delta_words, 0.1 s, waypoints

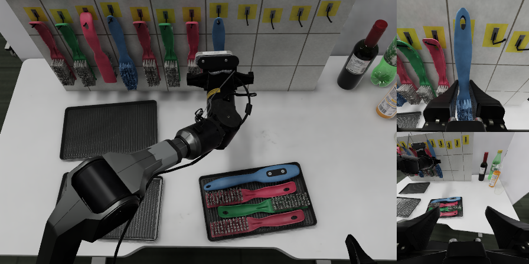R 285 595 99, -14 48 87, 99 10 10, 99. L 28 630 515, 1 26 97, 100 -1 -1, 22. Camera 853, -3 89 46, 100 3 0

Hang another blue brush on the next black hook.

R right 0 tipaway 0 L left 3 down 7 away 2 tipnear 1 tipleft 1 close 22
